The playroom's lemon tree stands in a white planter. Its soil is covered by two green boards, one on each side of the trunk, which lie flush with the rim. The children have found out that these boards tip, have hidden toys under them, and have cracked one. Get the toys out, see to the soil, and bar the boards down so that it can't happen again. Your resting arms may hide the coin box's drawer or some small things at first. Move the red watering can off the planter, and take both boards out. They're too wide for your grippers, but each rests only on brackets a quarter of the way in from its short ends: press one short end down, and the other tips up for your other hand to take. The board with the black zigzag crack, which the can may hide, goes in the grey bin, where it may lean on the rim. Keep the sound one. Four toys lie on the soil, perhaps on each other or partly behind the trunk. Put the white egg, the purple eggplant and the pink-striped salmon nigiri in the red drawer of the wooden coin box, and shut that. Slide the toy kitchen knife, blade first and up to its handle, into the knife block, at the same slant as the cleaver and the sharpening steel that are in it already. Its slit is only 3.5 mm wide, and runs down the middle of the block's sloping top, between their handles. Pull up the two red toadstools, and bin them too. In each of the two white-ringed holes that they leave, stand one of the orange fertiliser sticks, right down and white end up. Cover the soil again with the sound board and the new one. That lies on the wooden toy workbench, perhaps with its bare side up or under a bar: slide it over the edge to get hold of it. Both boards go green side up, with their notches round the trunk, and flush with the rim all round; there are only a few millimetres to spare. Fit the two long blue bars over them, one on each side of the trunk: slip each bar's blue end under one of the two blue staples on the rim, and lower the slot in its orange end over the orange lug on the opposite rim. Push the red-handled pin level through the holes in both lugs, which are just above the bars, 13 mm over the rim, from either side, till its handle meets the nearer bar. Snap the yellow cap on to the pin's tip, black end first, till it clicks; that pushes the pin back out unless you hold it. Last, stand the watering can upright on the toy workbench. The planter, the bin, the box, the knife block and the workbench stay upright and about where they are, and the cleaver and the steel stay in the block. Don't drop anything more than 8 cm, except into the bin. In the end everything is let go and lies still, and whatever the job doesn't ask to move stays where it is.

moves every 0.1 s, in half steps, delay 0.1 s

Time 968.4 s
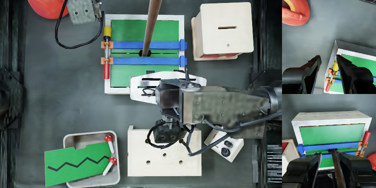C588 R513624263489596525599512497028 L467634313502600490597501526031

R591500486492500493500 L472492511521482513500
R567506489495500493500 L481494507513488509500
R566508491495500493500 L478492510516484509500
R579508488494500492500 L470494516521478513500
R570506489494500492500 L473494513519482511500
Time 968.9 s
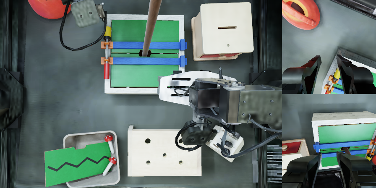C588 R527621262488596523599513497028 L463634316494600500592506540031

R569508490494498492500 L470494514521480515500
R573510492493498489500 L463492518525474516500
R569508490493498489500 L459492520528472519500
R563510491495500490500 L458490522530472520500
R556512490495500490500 L458492522529470522500
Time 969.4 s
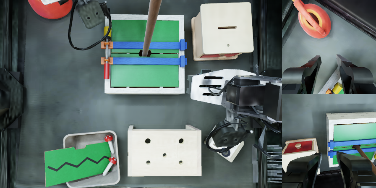C588 R540618262488597521599513497028 L456634320480597514581508559031

R549516489495500490500 L456492523529470522500
R542516491495498490500 L456498523527470523500
R538518490493498489500 L456500523529470525500
R532516490495500490500 L458500522527472523500
R528518492496500489500 L462500520524476521500
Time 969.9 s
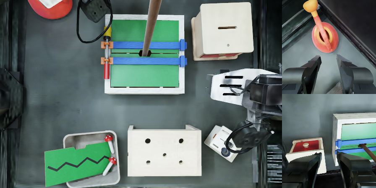C588 R547616262487597520599514497028 L447632324461589525562505579031

R523520491496500489500 L470500516518482518500
R519520490496498489500 L475500513515484516500
R518522492496498489500 L478500513515486513500
R516522490496498489500 L482496511513488509500
R515522492495500490500 L485496511512492508500
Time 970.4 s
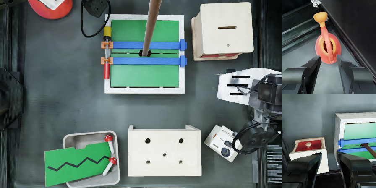C588 R550616262487597520599514497028 L441633327448581527549502587031

R518522492495500490500 L489498509508496507500
R521520491496500489500 L495498506505498504500
R519520490496498489500 L495498506
R521522491496498489500 L498498506
R516522490496498489500 L498498506
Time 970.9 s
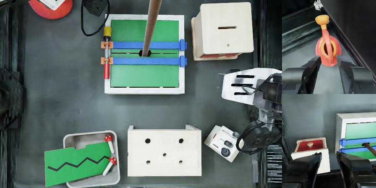C588 R552615262487597520599514496028 L440633327445579528547502588031

R513522490496498489500 L498496506
R511522491496498489500 L498496506
R511522491496498489500 L498496506
R509522489496498489500 L498496506
R509522489496498489500 L498496506
R507518492497498492500 L498498506
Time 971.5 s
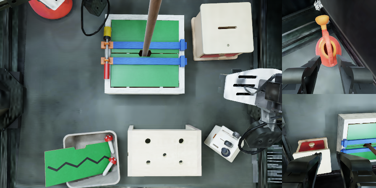C588 R553616261488597519599513496028 L440632327445578528547501588031

R507518492497498492500 L499498504
R505516494497500492500
R505516494498500493500
R504516495498500493500
R504516495498500493500
R504516495498498493500
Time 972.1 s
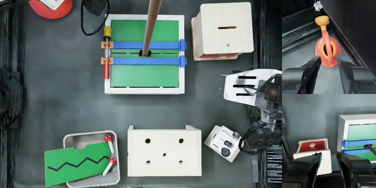C588 R553616261488598519599513496028 L440632328445578529547501588031

R504516495498500493500
R505516494498500493500
R505516494498500493500
R504514495498500493500
R504514495498498493500
R504514495498498493500
R504514495498500493500
R504514495498500493500
R504514495498500493500
R504514495498500493500 L489512504500500500513
R504514495498500493500 L479522509500500500513
R504514495498500493500 L469528508499498502507
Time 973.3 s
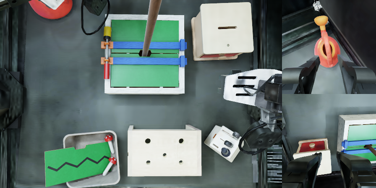C588 R553616261488598519599512497028 L439633328445578529547500588040

R504514495498500493500 L468528507
R504514495498500493500 L472522505
R504514495498500493500 L476520503
R504514495498500493500 L479514503
R504514495498500493500 L480514502
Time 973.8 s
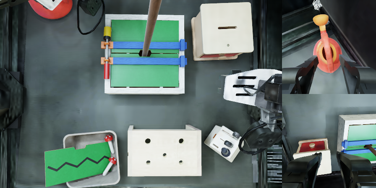C588 R553616261488598519599512497028 L435639330444578529546501589043

R504514495498500493500 L482510500
R504514495498500493500 L484506500
R504512495498500493500 L484504500
R504508495 L484504500
R503504497 L486506498
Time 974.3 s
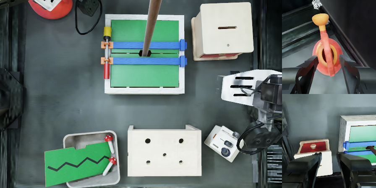C588 R553618261491598518599510497028 L433642331444578529546501589043

R501504498 L486504498
L486504498
L486504498
L487502500
L491498498
